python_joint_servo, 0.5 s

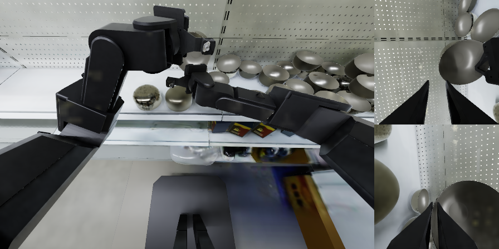R joints -54 23 77 -102 19 3 58, 627 18 147, 93 31 -19, 22 -9 97, 9. L joints 49 -17 -34 120 -9 -56 -64, 592 33 285, 92 -34 -21, -20 7 -98, 33. Torso joints 60. Base. Camera 217 24 428, 49 0 -87, 0 -100 0
right.servo_j([-0.945, 0.393, 1.343, -1.781, 0.327, 0.050, 1.011])
right.gripper.move(0.009)
left.servo_j([0.858, -0.298, -0.593, 2.095, -0.153, -0.980, -1.113])
left.gripper.move(0.033)
torso.move(0.060)
base.move(0.000, 0.000, 0.000)

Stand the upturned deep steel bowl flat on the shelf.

right.servo_j([-0.945, 0.359, 1.360, -1.759, 0.360, 0.049, 1.022])
right.gripper.move(0.000)
